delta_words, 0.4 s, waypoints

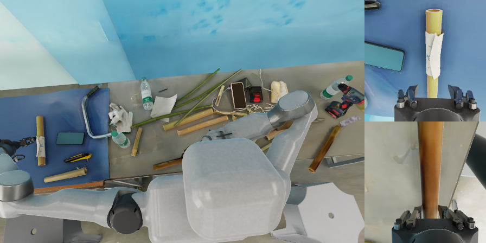R -7 1162 190, -49 86 -12, 23 0 -97, 35. L -839 1081 289, -13 87 48, -96 0 -27, 64. Camera 1198, -1 94 34, 100 1 0

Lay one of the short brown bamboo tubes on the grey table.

R right 1 down 22 tipaway 0 close 35 L right 0 open 1
